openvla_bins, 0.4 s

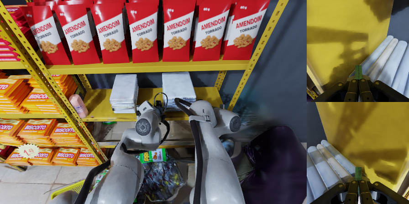R 249 35 938, -24 -16 96, 2 98 17, 0. L 50 39 941, 27 -19 94, -2 -98 -19, 0. Camera 752, -3 -66 -75

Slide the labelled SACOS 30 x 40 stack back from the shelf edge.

134 128 128 130 132 129 1 122 128 130 131 125 127 0
